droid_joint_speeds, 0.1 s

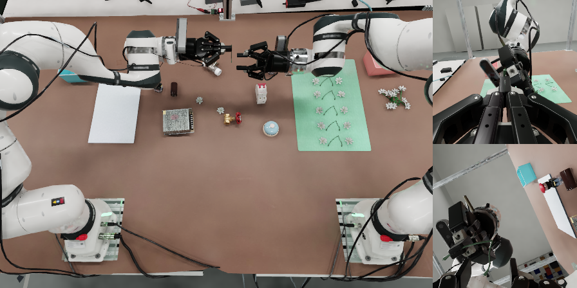R joints 3 31 24 -114 103 113 -33, 527 -36 252, 2 100 0, -44 1 -90, 46. L joints 13 42 -48 -105 -91 127 148, 555 4 287, -1 -100 1, -100 1 -9, 3. Camera -53 25 1032, 33 3 -94, 0 -100 -3

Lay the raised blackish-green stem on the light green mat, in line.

[0.00, 0.01, 0.00, 0.03, 0.01, 0.00, -0.01, 0.47, 0.00, 0.00, 0.00, 0.00, 0.00, 0.00, 0.00, 1.00]
